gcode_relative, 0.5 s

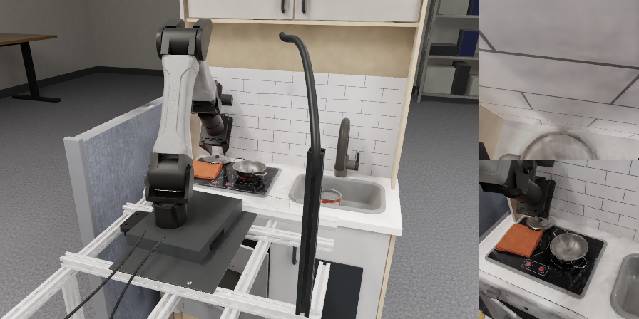R 485 94 97, 71 10 -69, 14 -99 0, 42. Camera -578 -332 554, 87 29 -39, 32 -95 0

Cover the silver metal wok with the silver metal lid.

G91 G1 X0.4 Y1.3 Z0.0 A0.2 B0.0 C0.2 S39.8
